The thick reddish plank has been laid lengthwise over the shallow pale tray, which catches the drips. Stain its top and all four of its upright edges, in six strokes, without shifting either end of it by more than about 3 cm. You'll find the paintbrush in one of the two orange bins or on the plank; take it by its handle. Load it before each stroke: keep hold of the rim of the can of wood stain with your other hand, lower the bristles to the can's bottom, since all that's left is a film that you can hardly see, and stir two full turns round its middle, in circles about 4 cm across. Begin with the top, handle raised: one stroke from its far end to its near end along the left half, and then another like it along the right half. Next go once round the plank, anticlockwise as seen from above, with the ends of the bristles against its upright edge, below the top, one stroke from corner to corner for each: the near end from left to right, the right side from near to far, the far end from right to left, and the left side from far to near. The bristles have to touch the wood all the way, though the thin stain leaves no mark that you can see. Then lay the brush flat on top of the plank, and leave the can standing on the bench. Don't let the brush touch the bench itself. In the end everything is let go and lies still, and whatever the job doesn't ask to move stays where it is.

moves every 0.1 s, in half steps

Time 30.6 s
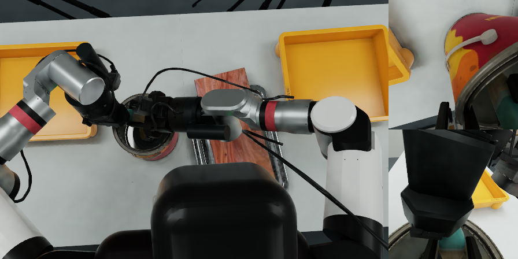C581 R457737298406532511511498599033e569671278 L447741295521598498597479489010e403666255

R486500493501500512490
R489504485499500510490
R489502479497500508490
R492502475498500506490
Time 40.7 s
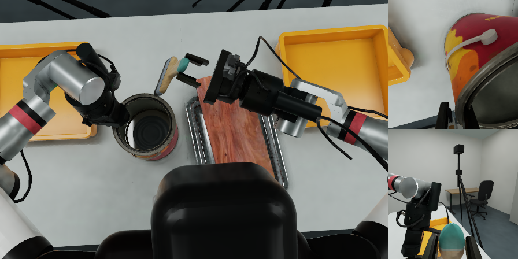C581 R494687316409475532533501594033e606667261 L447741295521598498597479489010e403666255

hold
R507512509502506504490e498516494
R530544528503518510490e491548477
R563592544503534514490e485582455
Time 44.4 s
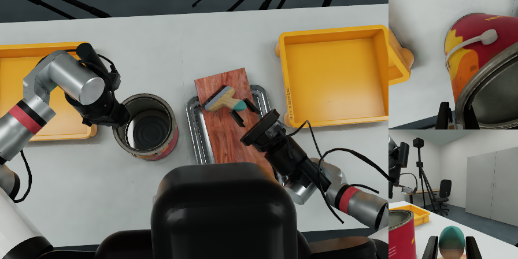C581 R529729304435468569573500568033e608690229 L447741295521598498597479489010e403666255

R510504469
R508504466
R508504468
R508504468
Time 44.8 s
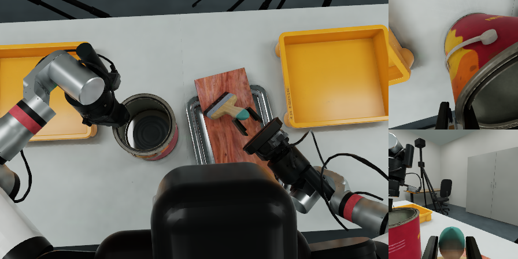C581 R531730298435468569573500568033e609689226 L447741295521598498597479489010e403666255

R508504474
R508504474500498500490
R508502470
R510504469
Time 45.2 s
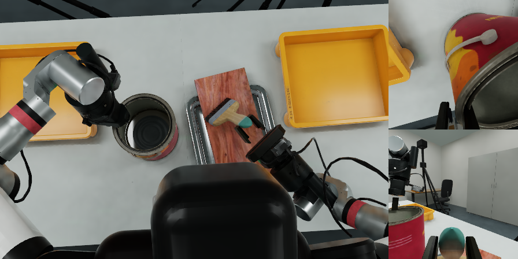C581 R533730293435468569573500569033e611688223 L447741295521598498597479489010e403666255

R508504468
R508504468
R508502468498498500490
R508502468
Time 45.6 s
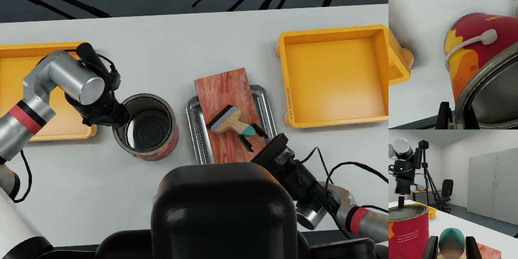C581 R534730287434468568572500569033e612687221 L447741295521598498597479489010e403666255

R508502474
R508504474
R508504470
R508504466500498500490
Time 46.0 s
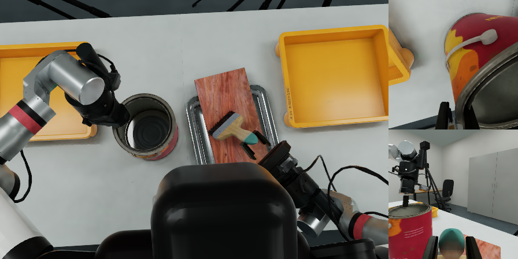C581 R536730282434468568572500569033e613686218 L447741295521598498597479489010e403666255

R508502468
R510504469
R510504469
R510504469498498498490
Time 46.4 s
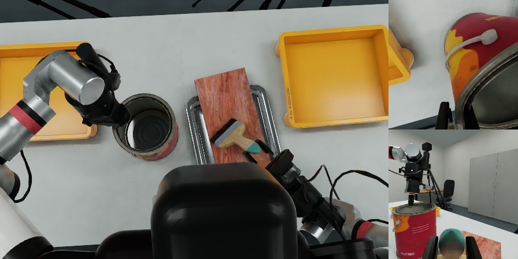C581 R538731276434468568572500570033e614685216 L447741295521598498597479489010e403666255

R508502474
R508502474
R508504470500498500490
R508504468
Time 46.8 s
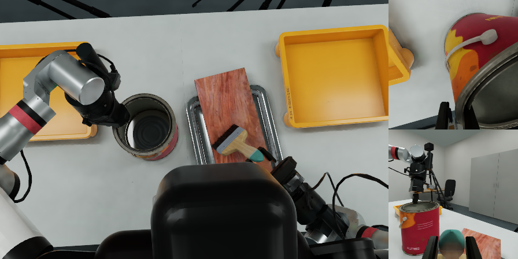C581 R539731271433468567571500571033e615684214 L447741295521598498597479489010e403666255

R510504469
R510504469
R510504469498498500490
R508504468
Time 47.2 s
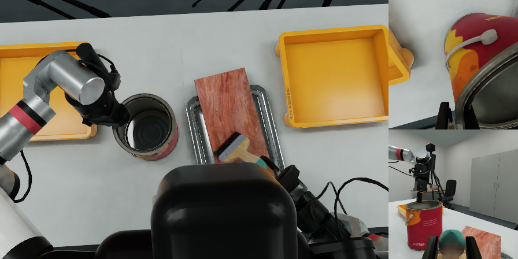C581 R541731266433468567570500571033e615683212 L447741295521598498597479489010e403666255

R508504476
R508504474
R508502470
R510502467498498498490
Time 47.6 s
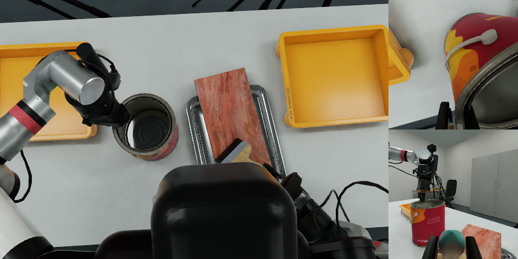C581 R542731261433468567570500571033e616683209 L447741295521598498597479489010e403666255

R510504469
R510504469e502494472
R508504468498498498490e500494470
R510504471
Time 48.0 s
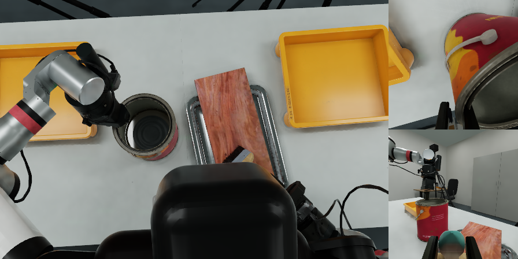C581 R544732255432469566569500572033e616681206 L447741295521598498597479489010e403666255

R507502480
R507502478
R508502472498496498490
R508502466
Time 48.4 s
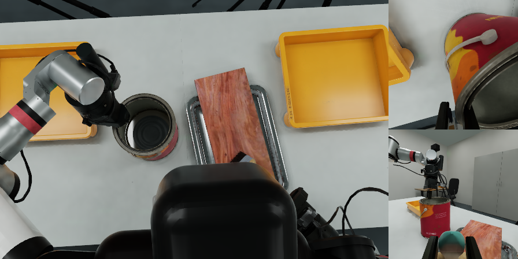C581 R546732251431470565569500573033e617680204 L447741295521598498597479489010e403666255

R508500468e502490474
R508502466496498498490e500488470
R510502471
R508502472
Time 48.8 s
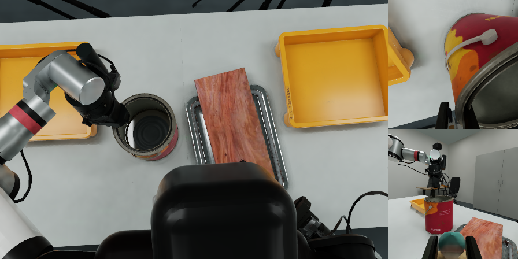C581 R547732245430471565568500573033e617678200 L447741295521598498597479489010e403666255

R508500472498498498490
R506500468496498496490
R506498468496498496490
R506498466496498496490
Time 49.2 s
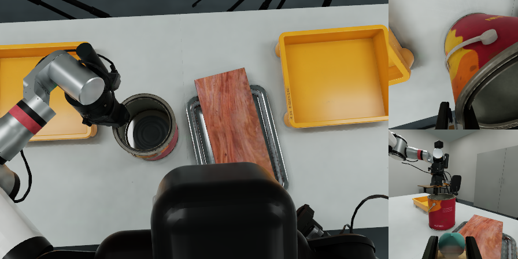C581 R548731240429474565567499574033e618676198 L447741295521598498597479489010e403666255

R506498466496498496490e502484476
R506498466494498498490e500484474
R505500478
R503500478498498498490
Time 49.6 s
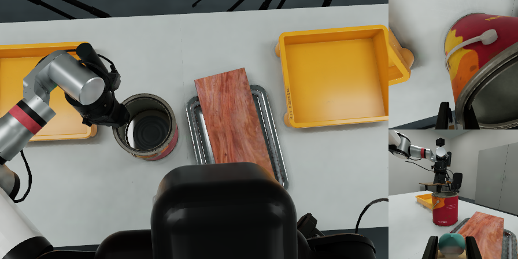C581 R549731234427476565567500575033e618673194 L447741295521598498597479489010e403666255

R506498472496498496490
R508498468496498496490
R506498466496496496490
R506498468496496496490
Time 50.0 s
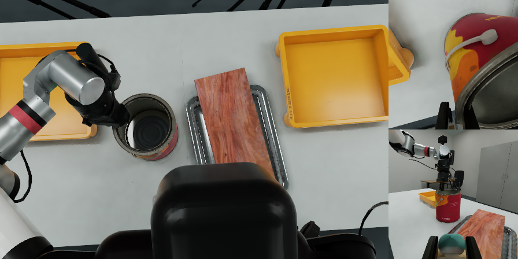C581 R551731229426480564565499576033e619671193 L447741295521598498597479489010e403666255

R506498466494498496490e500480476
R504498476e498486476
R503498478496500498490
R504498476496498496490
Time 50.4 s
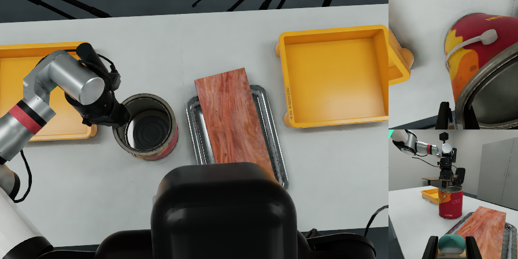C581 R552730224425483564565500576033e619668189 L447741295521598498597479489010e403666255

R506498468496498496490
R506498468496498496490
R504498468496498496490
R504498470496498498490
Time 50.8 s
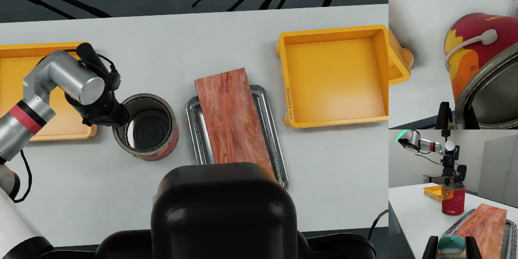C581 R553730219424486563564499577033e619665188 L447741295521598498597479489010e403666255

R504498474496498498490
R501488484494496494490e505470488
R497476488492496493490e513454493
R498480494496498496490
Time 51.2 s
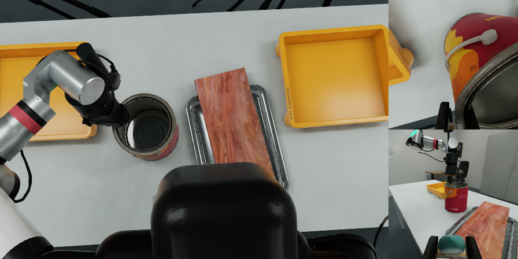C581 R553727216422491562562500578033e621660187 L447741295521598498597479489010e403666255

R498482498
R498476504498500498490
R498472502496500496490
R498470502
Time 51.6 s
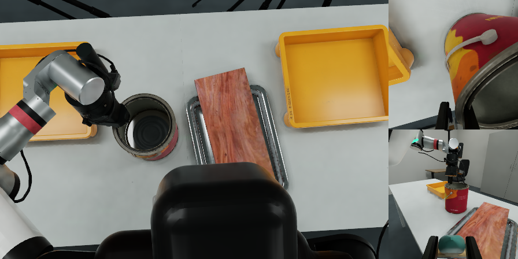C581 R552722216422493562562499578033e623655188 L447741295521598498597479489010e403666255

R498478502496498498490
R498490500
hold
hold
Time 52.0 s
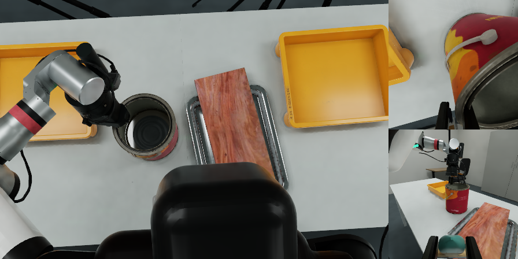C581 R552721216421495561561500579033e624652190 L447741295521598498597479489010e403666255

hold
R497502508502500500490e500504502
R490504531504498502490e503512514
R476504567506494504490e508520533
R462498594510490505490e513526551
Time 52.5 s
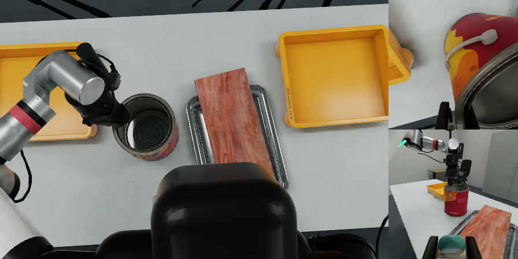C581 R549722225420492559559499581033e625655194 L447741295521598498597479489010e403666255

R450488617514488505490e514528567
R437474628514484507490e511528579
R425456631514482507490e508522587
R418438625514480507490e506514591
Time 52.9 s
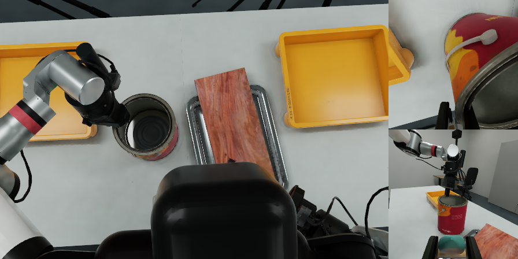C581 R535716251414485549550494586033e627659210 L447741295521598498597479489010e403666255

R411422608514478505490e502506592
R410412590514476503490e498496590
R413406566512474503490e494488584
R421408545512476499490e493480574
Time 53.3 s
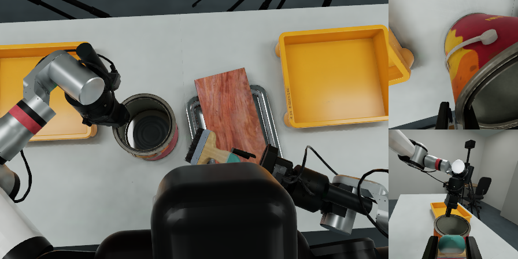C581 R518699268407481533535488593033e627658227 L447741295521598498597479489010e403666255

R432416528512480497490e492478562
R445430512508482497490e493478548
R460448503506486498490e494482536
R478468501506492498490e497488522
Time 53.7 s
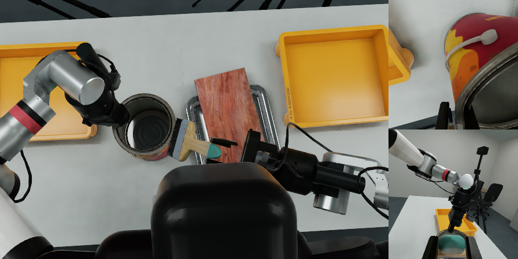C581 R508687270404481521525482595033e625654236 L447741295521598498597479489010e403666255

R492488499e499494508
R498496500
hold
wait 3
R498500504e498504504
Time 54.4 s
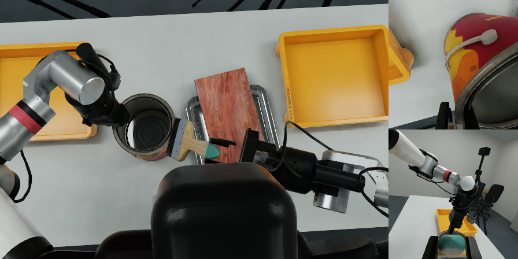C581 R507686270404482520524481595033e625654237 L447741295521598498597479489010e403666255

R491504513496500498490e495508510
R480512525494500496490e491516521
R472514536492500493490e484520533
R461514546491498491490e477522543
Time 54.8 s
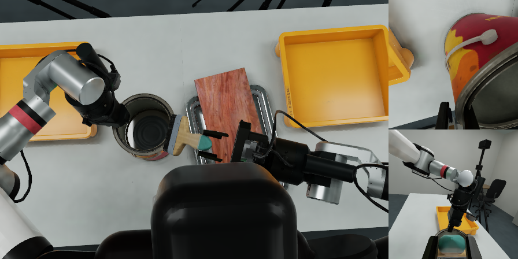C581 R503689276403487521523485596033e623657242 L447741295521598498597479489010e403666255

R453512551489498489490e470522554
R444510552489496487490e462518564
R435508550487494485490e455512571
R429504545487494483490e447504577
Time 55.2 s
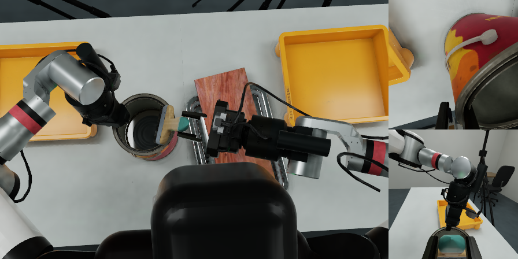C581 R491692286402500519519494598033e614659254 L447741295521598498597479489010e403666255

R425498537487494481490e441494578
R426494529489492477490e435482576
R428490523492492475490e431470574
R435488516494492474490e429462568
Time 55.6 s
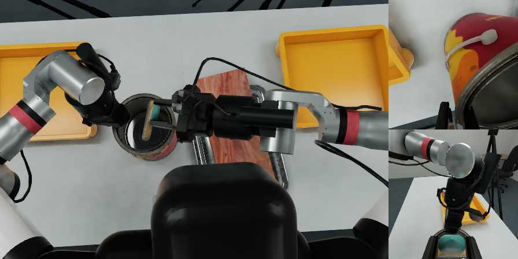C581 R477691291403518514514500599033e602656269 L447741295521598498597479489010e403666255

R441488510494494474490e430456558
R449488507496496476490e435454548
R460488503499496478490e441454536
R470490502501498480490e452460527
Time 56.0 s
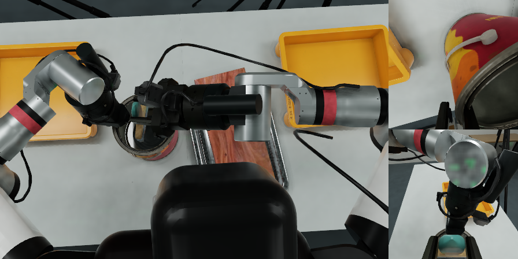C581 R468689292407535510511501599033e590647278 L447741295521598498597479489010e403666255

R480494503501500486490e465468518
R488496501501500492490e479482509
R496500502e492492503
hold
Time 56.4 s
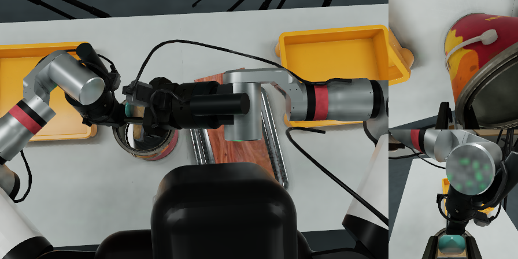C581 R465689292409540510511500599033e585644280 L447741295521598498597479489010e403666255

hold
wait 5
R500512500
R500524500
R502534500
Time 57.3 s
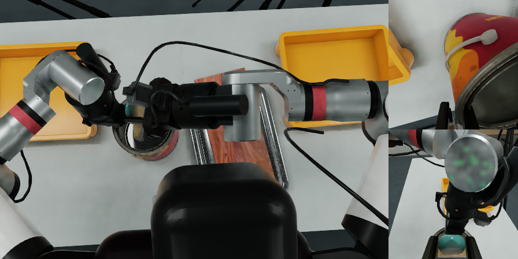C581 R465691292409540511511500599033e585645280 L447741295521598498597479489010e403666255

R502534500
R502532500
R502532498
R500532500
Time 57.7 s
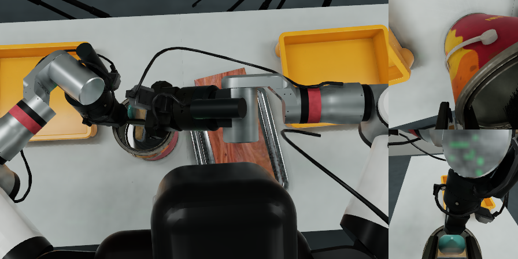C581 R465697293409540511511500599033e585649280 L447741295521598498597479489010e403666255

R500522500
R502520500
R502526498
R502534498
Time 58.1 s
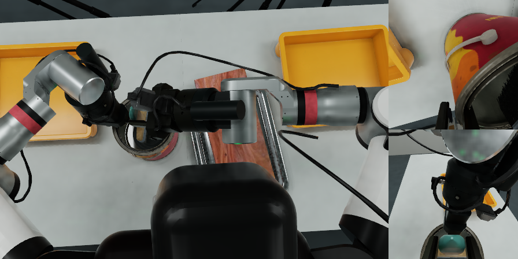C581 R465702293409540511511500599033e584652280 L447741295521598498597479489010e403666255

R500532498
R500532500
R502532498
R502532498
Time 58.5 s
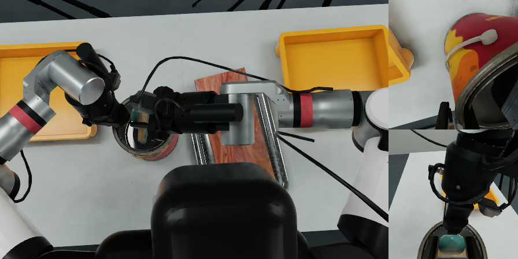C581 R465708293409540511512500599033e584656279 L447741295521598498597479489010e403666255

R500520498
R502520500
R502526500
R502534498
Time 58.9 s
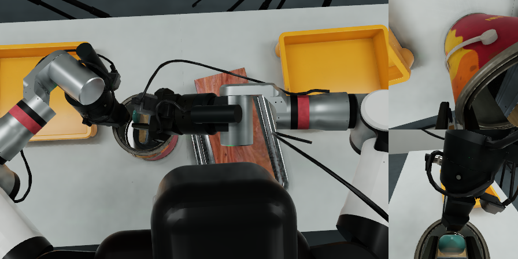C581 R465713293409540511512500599033e583659279 L447741295521598498597479489010e403666255

R500532498
R500532500
R502532498
R502532498
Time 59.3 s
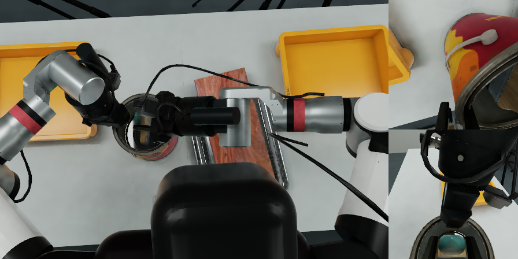C581 R465719293409540511512500599033e582662278 L447741295521598498597479489010e403666255

R502522498
R500522498
R500526498
R502532498
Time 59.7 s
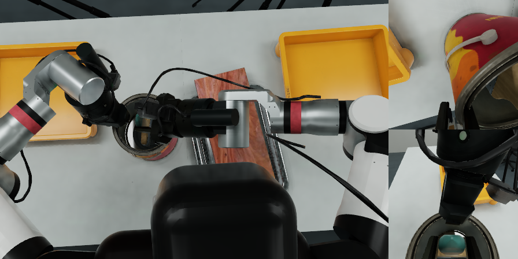C581 R465723293409540511512500599033e582665277 L447741295521598498597479489010e403666255

R502532500
R500532498
R502532498
R502532498
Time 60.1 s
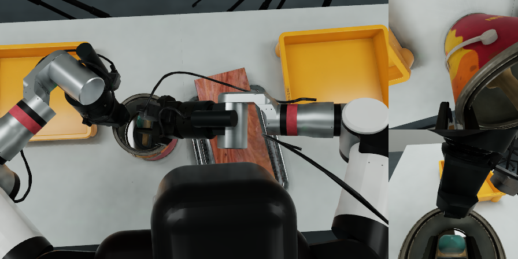C581 R465729293409540511512500599033e580668277 L447741295521598498597479489010e403666255

R502520498
R504520496498500496490
R506526498499500492490
R508532499499500488490
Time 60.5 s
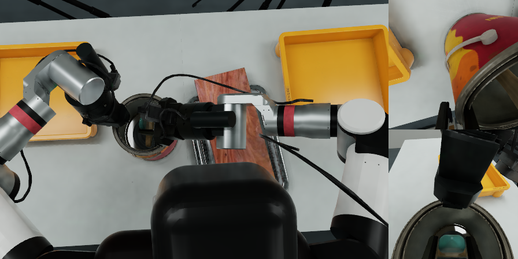C581 R466734292411544510512500599033e579669277 L447741295521598498597479489010e403666255

R506528498501500490490
R504520498
R502514498
R500508498
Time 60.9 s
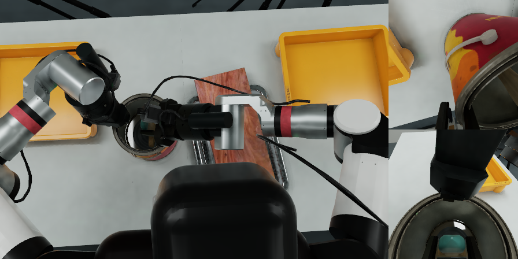C581 R467738293412546511512500599033e578670276 L447741295521598498597479489010e403666255

R500506498
R502498498
R502492498
R501492510
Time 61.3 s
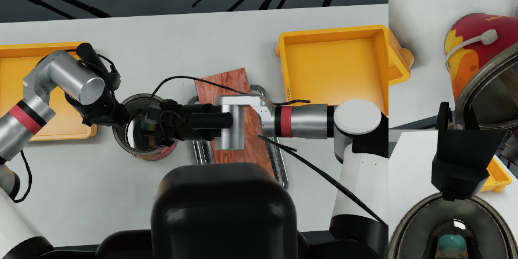C581 R467737292412547510512500599033e578669277 L447741295521598498597479489010e403666255

R498492524502500502490
R498498528504500506490
R495500522503500508490
R491500509503500510490
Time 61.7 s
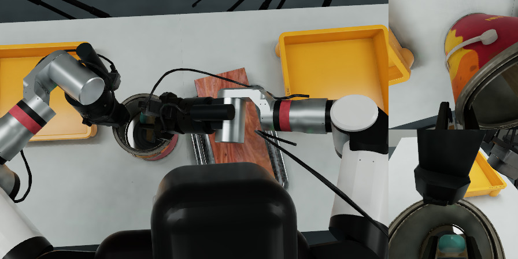C581 R466736297410542511512498599033e576667278 L447741295521598498597479489010e403666255

R488500503501498512490
R488504493499498510490e496514496
R489502489501500508490e503526488
R489500477495502508490
